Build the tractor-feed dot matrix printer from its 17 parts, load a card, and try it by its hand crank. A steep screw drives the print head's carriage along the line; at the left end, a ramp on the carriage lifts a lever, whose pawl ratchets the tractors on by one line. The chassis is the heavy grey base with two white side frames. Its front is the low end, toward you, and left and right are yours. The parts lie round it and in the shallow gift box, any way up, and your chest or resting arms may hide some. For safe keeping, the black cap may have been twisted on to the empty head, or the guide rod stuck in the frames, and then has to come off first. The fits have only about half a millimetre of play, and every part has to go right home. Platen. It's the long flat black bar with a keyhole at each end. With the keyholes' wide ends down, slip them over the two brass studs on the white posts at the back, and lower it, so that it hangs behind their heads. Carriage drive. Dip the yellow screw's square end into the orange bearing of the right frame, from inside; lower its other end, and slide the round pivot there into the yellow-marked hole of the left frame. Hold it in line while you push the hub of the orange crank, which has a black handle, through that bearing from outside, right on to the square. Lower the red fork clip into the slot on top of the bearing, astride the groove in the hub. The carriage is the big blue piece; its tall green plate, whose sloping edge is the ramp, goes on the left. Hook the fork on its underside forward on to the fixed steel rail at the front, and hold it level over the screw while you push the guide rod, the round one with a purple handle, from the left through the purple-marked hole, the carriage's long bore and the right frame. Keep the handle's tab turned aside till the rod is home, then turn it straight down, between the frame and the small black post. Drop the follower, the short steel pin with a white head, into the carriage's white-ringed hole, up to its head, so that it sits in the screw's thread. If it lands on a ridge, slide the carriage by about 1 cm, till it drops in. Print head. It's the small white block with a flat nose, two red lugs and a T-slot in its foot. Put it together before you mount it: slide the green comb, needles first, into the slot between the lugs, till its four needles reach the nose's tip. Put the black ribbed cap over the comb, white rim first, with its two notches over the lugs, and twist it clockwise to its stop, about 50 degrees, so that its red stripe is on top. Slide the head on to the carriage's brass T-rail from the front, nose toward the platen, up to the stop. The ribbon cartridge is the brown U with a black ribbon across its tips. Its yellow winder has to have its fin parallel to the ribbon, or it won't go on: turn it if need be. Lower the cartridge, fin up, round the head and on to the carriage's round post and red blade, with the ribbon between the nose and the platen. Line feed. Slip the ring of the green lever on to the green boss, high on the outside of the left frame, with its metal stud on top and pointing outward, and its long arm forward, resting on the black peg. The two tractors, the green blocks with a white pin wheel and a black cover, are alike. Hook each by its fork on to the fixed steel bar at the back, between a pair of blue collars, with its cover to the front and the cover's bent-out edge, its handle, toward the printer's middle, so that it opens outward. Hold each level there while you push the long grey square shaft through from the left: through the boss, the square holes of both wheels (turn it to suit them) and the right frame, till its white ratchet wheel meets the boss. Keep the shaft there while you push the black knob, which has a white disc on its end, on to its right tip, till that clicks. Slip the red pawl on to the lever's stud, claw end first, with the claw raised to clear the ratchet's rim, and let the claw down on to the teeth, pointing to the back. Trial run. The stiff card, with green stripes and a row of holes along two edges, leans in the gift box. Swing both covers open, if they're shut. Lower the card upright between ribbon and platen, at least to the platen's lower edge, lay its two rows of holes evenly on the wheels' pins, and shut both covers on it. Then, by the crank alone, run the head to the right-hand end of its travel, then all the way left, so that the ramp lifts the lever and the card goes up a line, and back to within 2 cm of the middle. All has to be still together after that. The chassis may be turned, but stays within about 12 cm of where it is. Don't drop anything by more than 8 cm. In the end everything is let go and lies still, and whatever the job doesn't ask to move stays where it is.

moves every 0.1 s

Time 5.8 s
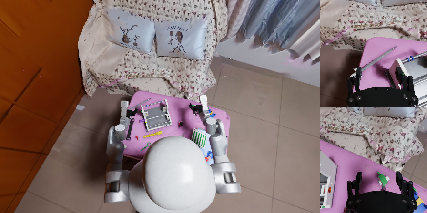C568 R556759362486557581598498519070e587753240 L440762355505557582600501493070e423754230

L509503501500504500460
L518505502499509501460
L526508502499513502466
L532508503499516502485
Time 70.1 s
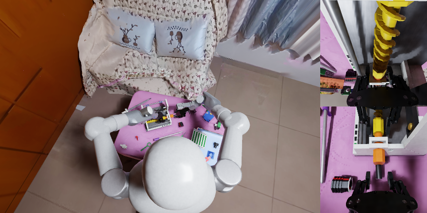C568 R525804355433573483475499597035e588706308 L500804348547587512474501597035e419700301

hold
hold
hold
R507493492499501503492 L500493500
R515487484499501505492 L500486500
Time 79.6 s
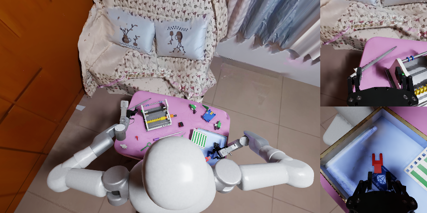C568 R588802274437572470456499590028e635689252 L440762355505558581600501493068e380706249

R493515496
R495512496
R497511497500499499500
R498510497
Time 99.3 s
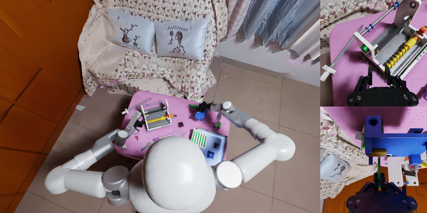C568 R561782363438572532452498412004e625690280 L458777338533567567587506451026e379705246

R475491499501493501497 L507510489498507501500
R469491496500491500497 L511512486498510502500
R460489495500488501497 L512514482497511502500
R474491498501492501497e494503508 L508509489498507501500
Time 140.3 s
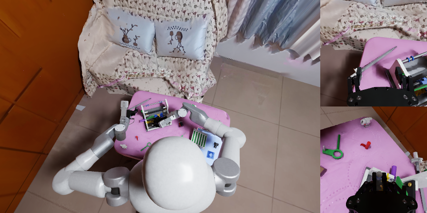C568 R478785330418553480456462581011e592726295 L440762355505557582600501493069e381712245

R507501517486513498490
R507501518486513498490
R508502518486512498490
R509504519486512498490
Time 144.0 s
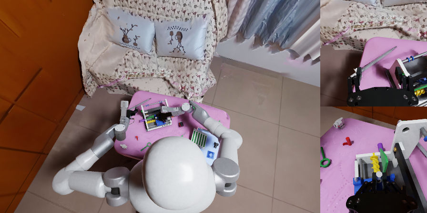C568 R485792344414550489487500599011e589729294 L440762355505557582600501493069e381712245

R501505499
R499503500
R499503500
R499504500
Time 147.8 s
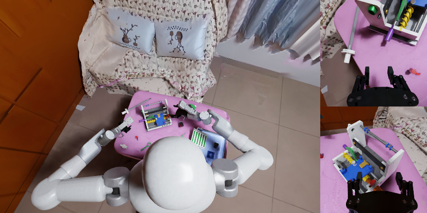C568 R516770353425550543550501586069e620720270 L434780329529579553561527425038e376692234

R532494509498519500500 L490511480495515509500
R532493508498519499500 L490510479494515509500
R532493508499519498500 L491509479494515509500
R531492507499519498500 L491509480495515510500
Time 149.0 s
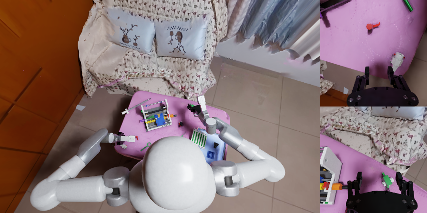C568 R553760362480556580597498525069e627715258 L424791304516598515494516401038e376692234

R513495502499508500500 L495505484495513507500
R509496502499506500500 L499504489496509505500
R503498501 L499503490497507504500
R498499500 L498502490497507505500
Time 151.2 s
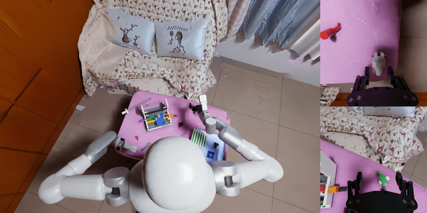C568 R556759362486557581598498519069e627716258 L422804294501600501466502406038e377701238

L500511498
L500510499
L500508499
L501507499
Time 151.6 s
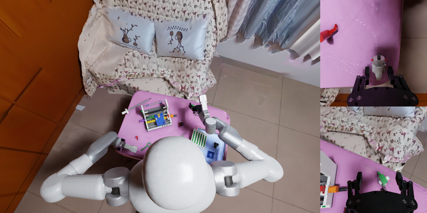C568 R556759362486557581598498519069e627716258 L422807294501600501466502406038e378703239

L500508499
L500508499
L500506498
L500503499
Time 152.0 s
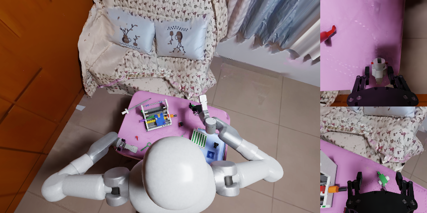C568 R556759362486557581598498519069e627716258 L422809294502600501466502406038e378704239

hold
L500501499500501501462
L500501499500501501462
L501500499500500500473
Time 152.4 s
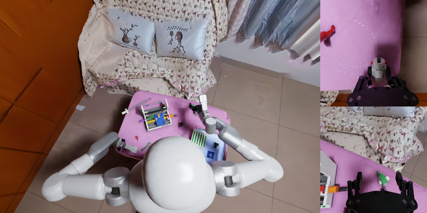C568 R556759362486557581598498519069e627716258 L421809294501600501465502406028e378704239

L501500499500500499473
L501501499500500499473
hold
hold
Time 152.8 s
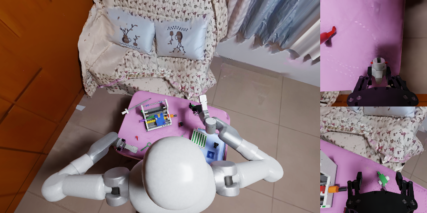C568 R556759362486557581598498519069e627716258 L422809294502600502465502406028e378703239

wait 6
L499491499
L500482499
R491499496500495499460 L508475506500501496490
R482499493500491498460 L516473510500502492490
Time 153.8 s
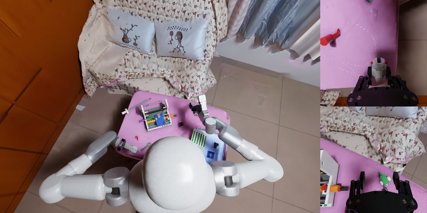C568 R554759361483557580597497523048e626716258 L425803293506600499465502407028e377701238

R473500488499487497460 L523478515500503488490
R467500485499485496478 L528485516499503486490
R475500489499489497489 L521491514500502490490
R475500489499488497500 L522491514500502489490
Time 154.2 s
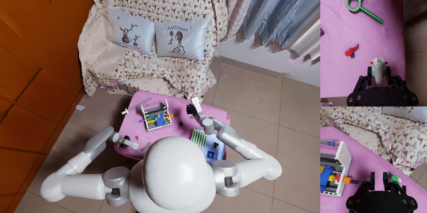C568 R543758357471559575591493540016e626717260 L435797297523597496462506408028e378702240

R470499486499485496500 L528490515499503485490
R475499488499489497500 L521492514500502489490
R475498488499489497500 L521492513500502489490
R470499484499485496500 L527489514499503485490
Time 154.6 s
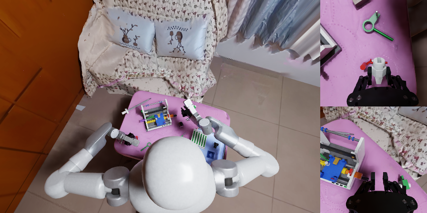C568 R532758352461562568582489556016e624718264 L445794301541591493460511409028e379706243

R475498487500488497500 L521491514500502488490
R476499487499489497500 L520491514500502489490
R471499483499486496500 L525489514499503486490
R475498486499488497500 L521491513500502488490
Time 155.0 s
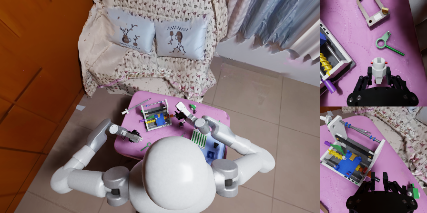C568 R521757346453565560570487570016e621719269 L455790306557581489459517410028e381711247

R476497485499488497500 L521491514500502488490
R473498482499486496500 L525489514499503486490
R477498485500488497500 L521491513500502489490e506507516
R477497483500488496500 L520490513500502488490e506506516
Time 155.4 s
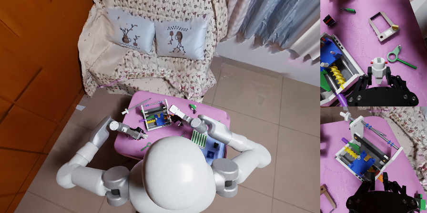C568 R511756340446568550556484581016e618720274 L464787310571570486460523411028e384715252

R474499479499486495500 L523487514499503486490
R476497482500488497500 L520490512500502489490
R480499482500489496500 L521490511500502488490
R478500476500486495500e489489523 L524487512499502485490
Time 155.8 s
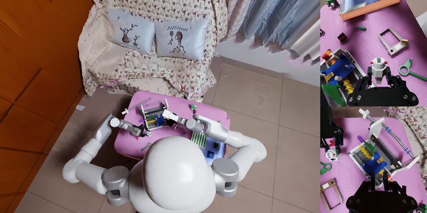C568 R503756333443571541543482589016e614720280 L471783313580557483461528412028e387719257

R479499479500488496500e491486522 L521489511499502488490e510506517
R482500480501488495500 L522488511500502488490e510504518
R480503475501486494500 L524485513501502486490
R484503479500489495500 L521489510500502489490
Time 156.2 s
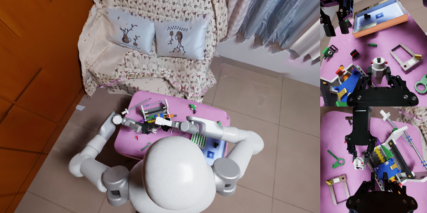C568 R493756322441575529522480596016e609715290 L482777317590538479465535413028e393723264

R486505478500488495500e488485520 L522488509500502488490
R486508473501485493500e486480523 L527483511500502484490
R490506481501489495500 L520488508500501489490e512502518
R493509481501489494500 L516493505500501492490e509498516
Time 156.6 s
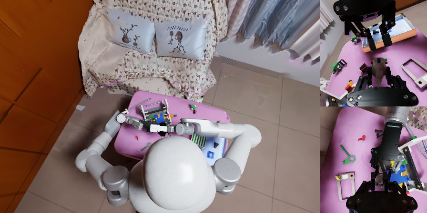C568 R488759313442579519503479598016e604710297 L491772320595521478471540413028e399727269

R495515473501486492500 L514491507500502491490
R497511480501490494500e489482515 L512493505500501494490
R503514482501491493500e492477513 L505498502
R508520480502487491500 Le498492506
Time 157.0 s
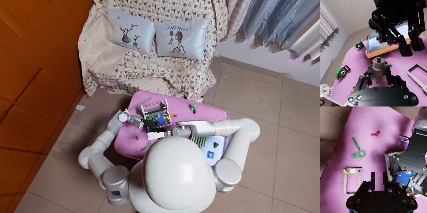C568 R487764304447584511485478597016e600704302 L494771321596515477473541413028e401728272

R506515484501490494500 Le497490508
R511517489501491493500
R518523487501489490500 L500498502
R516520491501491492500e492479508 L500498501
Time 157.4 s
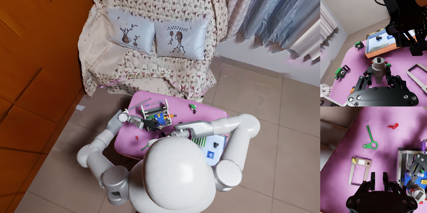C568 R491772298456589504469480593016e597698305 L494771321596515476472541413028e400725274

R518519496501492492500e494477507 L500498501
R525523500502491490500 Le499493506
R523521500502492491500 Le499492507
R524520504501492491500
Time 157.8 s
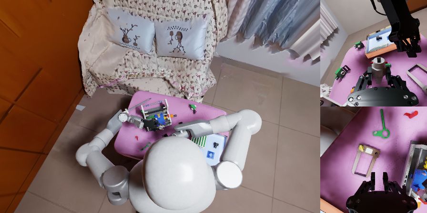C568 R500780296466594501455483588016e595691307 L494771321596515476472541413028e400724275

R528522507501491490500 L500498502
R528521510502492490500 L500499501
R528519510501492490500
R530518513501491490500
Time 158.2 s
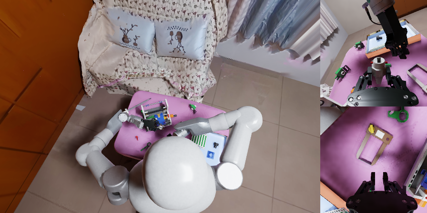C568 R510788299479598498442489581016e593685309 L494771321596515476472541413028e400723275

R530518515502492490500
R530516515502492491500 Le500494505
R527514513501493492500 Le500493506
R524512513501495492500 L499499501
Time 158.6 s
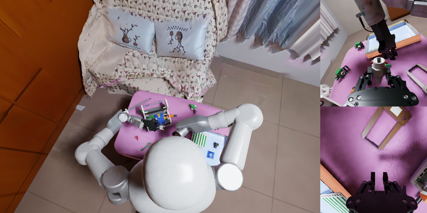C568 R521794304491600498433495574016e591681310 L494771321596515476472541413028e400722276

R519510510501495494500 L499499502
R513506507501496496500e505506498
R512505506501498496500e507509498
R510506504500499497500
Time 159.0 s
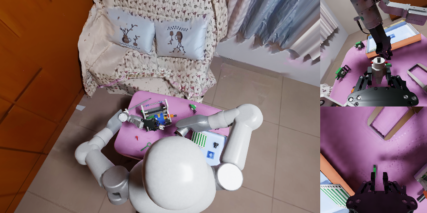C568 R526796307496600499429498570016e591681310 L494771322596515477472542413028e400722276

R509505504
R509504504500498498500
R509503504500498497500
R508503504500499497500e506508498
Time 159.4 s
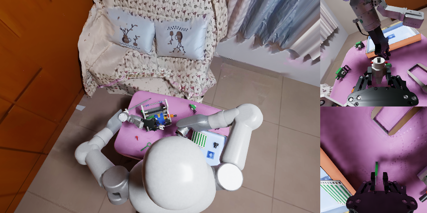C568 R529798308499600499426500568016e591681310 L494770322596515477472542413028e400721276

R508504504500499498500e508511497
R506504502
R503502501
R502501500 Le500496503
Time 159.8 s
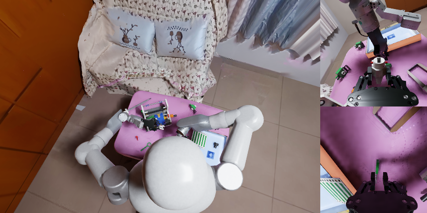C568 R531798309500600499426501568016e593684309 L494770322596515477472542413028e400721277

R502501500 Le500496503
R502501500
R502501500
R502501500
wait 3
R501507500501501500500
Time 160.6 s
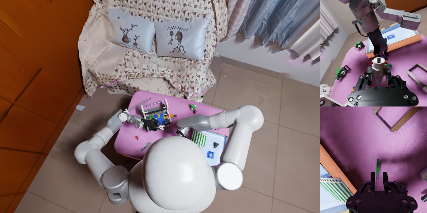C568 R531799309500600499426501568016e593684309 L494770322596515476472542413028e400721277

R501513500501503500500
R501520499501504500500
R500521499501504501500
R500517498e505521496
